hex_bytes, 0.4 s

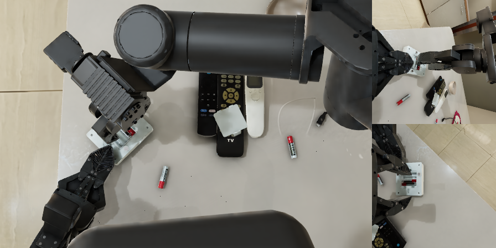R -87 825 158, -1 100 -1, 71 1 71, 60. L -125 825 93, 37 45 81, 89 8 -45, 0. Camera 869, 2 98 18, 100 -2 0

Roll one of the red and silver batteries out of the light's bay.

7FB8008088037FF80275B806800806800800800FFF
